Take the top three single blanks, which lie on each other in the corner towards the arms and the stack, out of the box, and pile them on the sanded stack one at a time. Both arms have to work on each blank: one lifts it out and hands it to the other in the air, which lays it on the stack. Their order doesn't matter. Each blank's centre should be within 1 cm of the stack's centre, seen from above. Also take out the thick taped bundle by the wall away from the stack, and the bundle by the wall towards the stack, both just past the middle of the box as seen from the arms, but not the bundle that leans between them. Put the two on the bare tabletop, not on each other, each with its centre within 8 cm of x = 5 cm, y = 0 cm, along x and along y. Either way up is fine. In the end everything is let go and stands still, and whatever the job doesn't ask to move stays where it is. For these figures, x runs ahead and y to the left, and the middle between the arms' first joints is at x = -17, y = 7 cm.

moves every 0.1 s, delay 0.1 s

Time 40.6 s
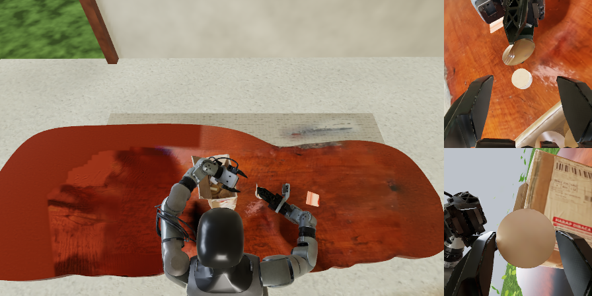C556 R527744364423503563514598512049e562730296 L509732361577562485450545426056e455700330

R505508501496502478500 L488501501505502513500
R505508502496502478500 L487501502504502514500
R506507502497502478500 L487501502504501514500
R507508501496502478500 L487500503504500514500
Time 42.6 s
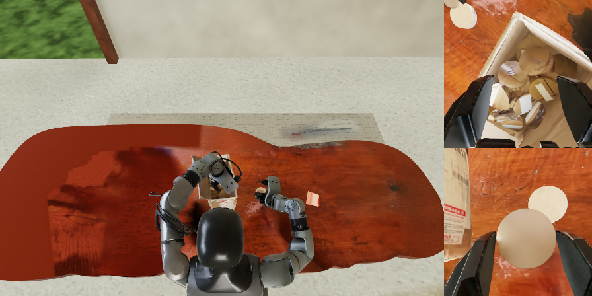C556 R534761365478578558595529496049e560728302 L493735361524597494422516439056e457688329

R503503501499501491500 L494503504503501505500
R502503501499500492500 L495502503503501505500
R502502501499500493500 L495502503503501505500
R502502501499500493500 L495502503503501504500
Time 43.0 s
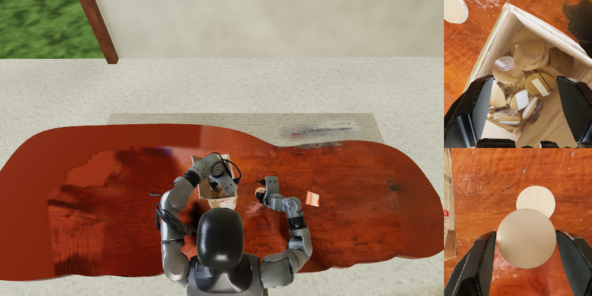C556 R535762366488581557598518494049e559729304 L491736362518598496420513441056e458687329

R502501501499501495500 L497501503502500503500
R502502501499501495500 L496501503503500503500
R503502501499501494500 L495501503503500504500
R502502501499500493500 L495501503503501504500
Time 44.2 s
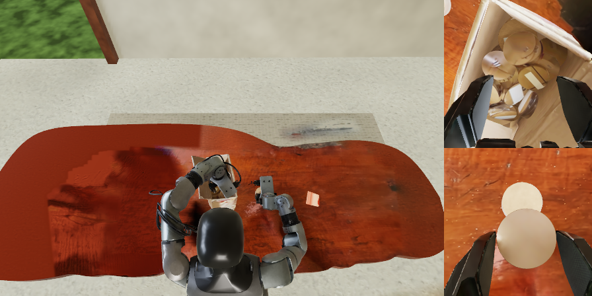C556 R537765366504584555600499493049e556729307 L489738362510600499417508444056e458686328

L498499503
L498499502
L499499502
hold
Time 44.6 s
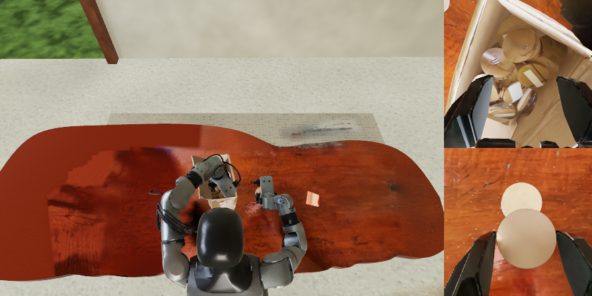C556 R537765366505584555600499493049e556729307 L489738362509600500418507444056e458686328

hold
hold
hold
R500504505 L501506499498501499500
R500507509 L502512499496501497500
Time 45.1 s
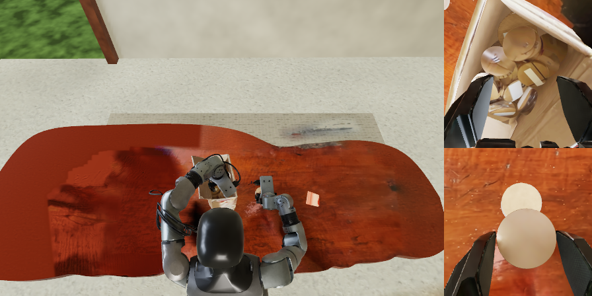C556 R537765366505583555600499493049e556729307 L489738362509600500418508444056e458687329

R500510511 L503516499495501496500
R500511510 L504514500495501496500
R500510509 L505511500495500496500
R500508507 L504509500496500496500
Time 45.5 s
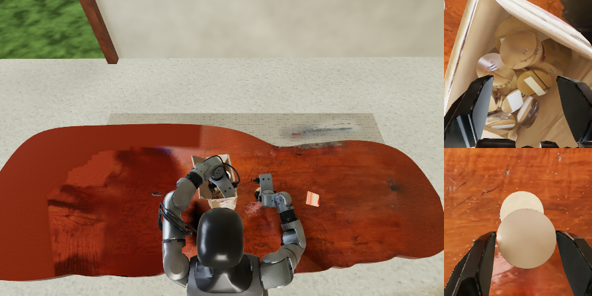C556 R537768370505584555600499492049e555728309 L489743363511599495417507444056e459691330

R500508506 L504508499497500497500
R500507506 L504508498498500498500
R500507506 L504509498498500498500
R500506506 L503509498498500498500
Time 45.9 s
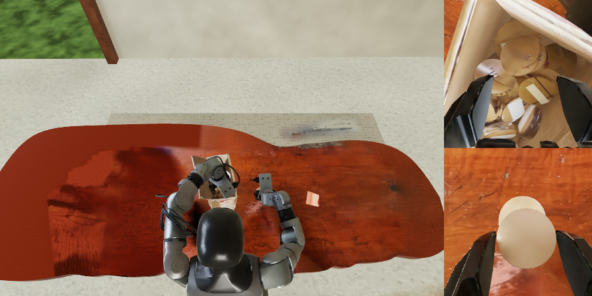C556 R537770372505584554600499492049e554727310 L489746363513599492417507444056e461695330

R499506505 L503508498498500498500
R499505505 L502507498498500498500
R499504505 L502506498498500498500
R500504505 L503506498
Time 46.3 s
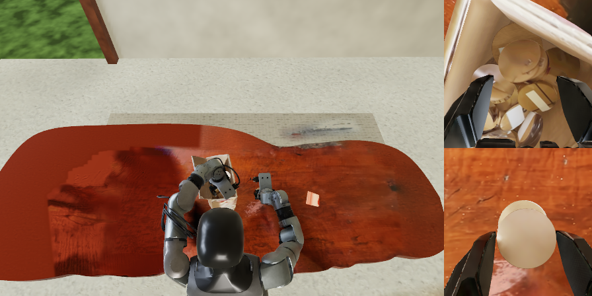C556 R537772374505584554600499492049e553727311 L490749362514599491417507444056e461697331

R499503504 L502506498
R499503503 L502505498
R499503503 L501505498
R499503503 L501506498
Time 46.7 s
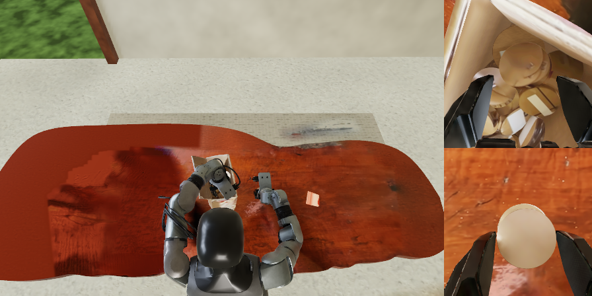C556 R537773374505584554600499492049e552726312 L490750362515598491417507444055e462698331

R499503503 L501506499
R499503503 L500506498
R500503503 L500506499
R499504503 L500506498
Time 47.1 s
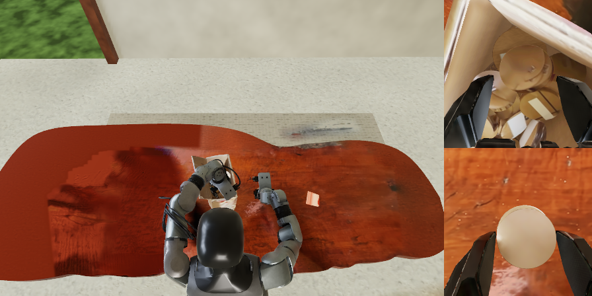C556 R537775375505584554600499492049e552726313 L491751362516598491417508444055e462699331

R499504503 L500507498
R499504503 L500506499
R500502503 L500506498
R499501502 L500504499
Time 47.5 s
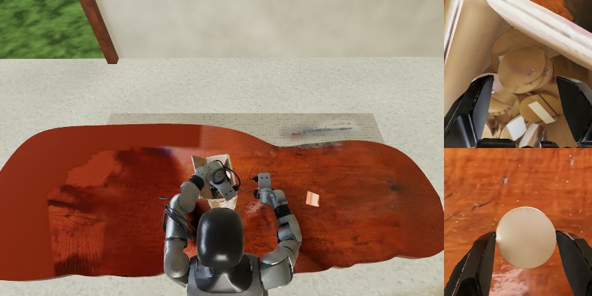C556 R537776376505584554600499492049e551726313 L491753362515598490417508444055e462699331

L500503499
R499499502 L500503499
L500503498
L500502499
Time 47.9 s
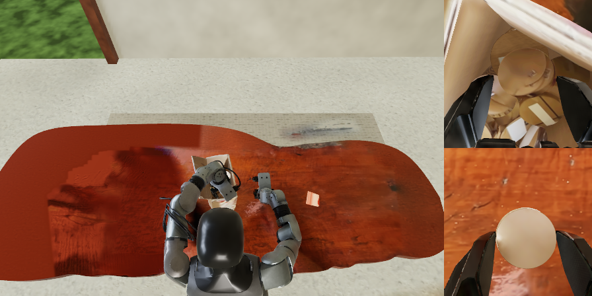C556 R537776376505584554600499492049e551726313 L491753362515598490417507444055e463700331

hold
hold
hold
R499500500500499501515 L500500499499500499489
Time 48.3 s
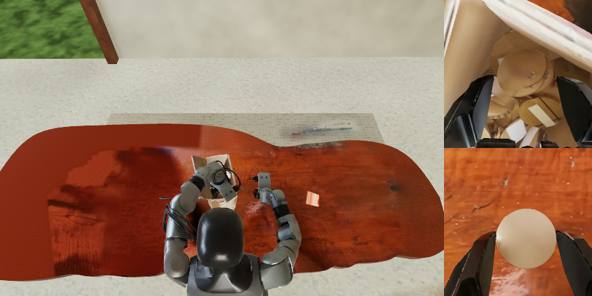C556 R537776376505584554600499492049e551726313 L491753362516598490417508444055e462700331

R499500500500500501515 L499500500499500499489
R500500500500500500509 L499500499499500500494
hold
hold
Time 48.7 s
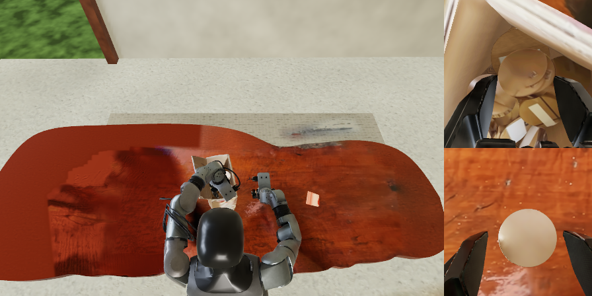C556 R536776376504584554600500493062e551726313 L491753362516598490418508444049e462700331

hold
L501500499500500500506
hold
R500494499501500502500 L500495500
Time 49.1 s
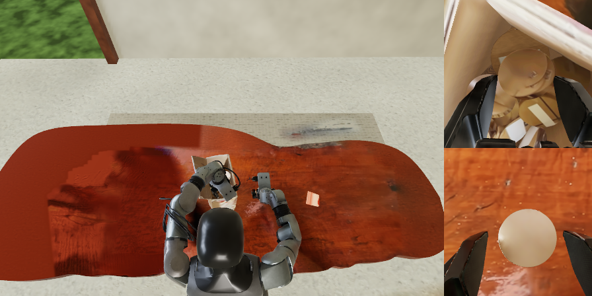C556 R536776376504584554600500493062e551726313 L491753362516598490418508443049e462700331

R500488499501500504500 L499490501
R497484498501499507500 L499486502
R497490497500499505500 L500487504
R496493496501499507500 L501486504
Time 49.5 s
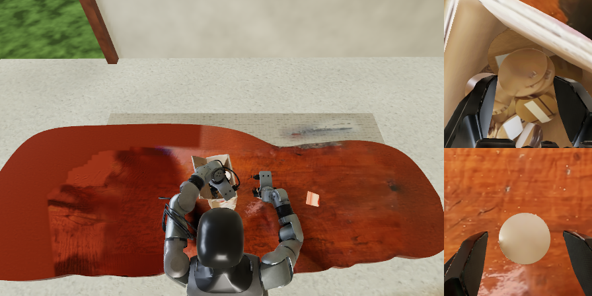C556 R537772377501583556600504493062e553726312 L490751362515598489417506444049e462698331

R496495495501499509500 L500483504502500499500
R496493496502499512500 L500479505503499499500
R495492497502499512500 L499480504503499500500
R495492497502498513500 L500482503504499501500
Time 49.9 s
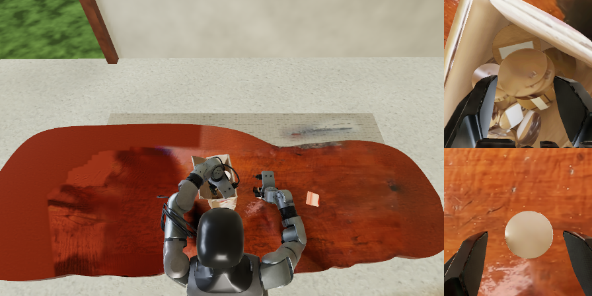C556 R536770375492582557599515493062e556726310 L489746362514599490417506444049e461695330

R495492496503498514500 L500481503506499501500
R496492496503499514500 L499481504507499502500
R495493497503499512500 L498487504506499502500
R495491498503499513500 L501487503505498500500
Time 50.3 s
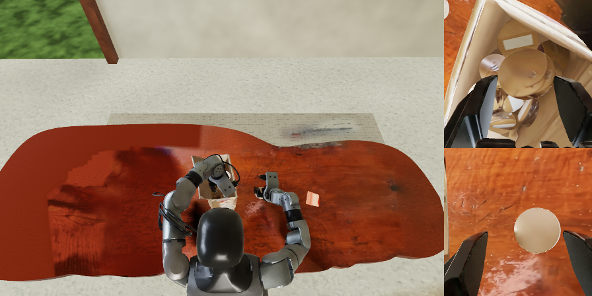C556 R535768374480579558596528495062e558726308 L489740362512599495417507444049e459690329

R495490496503499515500 L503484503504497498500
R496490496503499516500 L505483503504497497500
R495489496504499517500 L508484502502496493500
R495488497504499517500 L511483501501496490500
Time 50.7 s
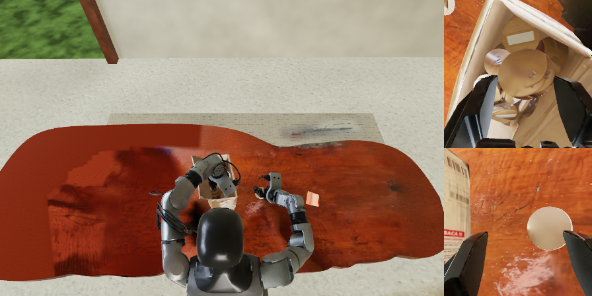C556 R533764373465571561589546498062e561726305 L490736362513599499419510442049e458686328

R496489496504499517500 L513483501500496489500
R497489496504499517500 L514482501499497488500
R498489496503500518500 L515482501499496487500
R498490497503500516500 L513483502500496488500
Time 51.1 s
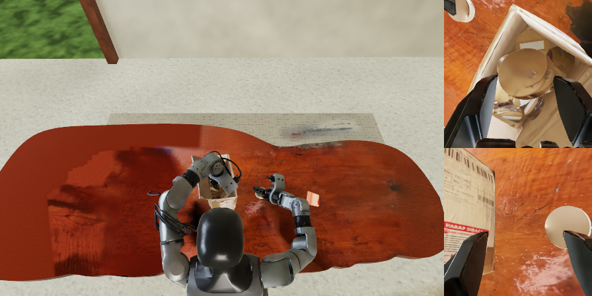C556 R531760372451561562578562501062e562726302 L493732362525597497423518439049e456685328

R498489496503500518500 L513484501499496488500
R498488495504499519500 L515483500499496487500
R499490495503500516500 L513485501499497489500
R499489495503500517500 L514487500499496488500
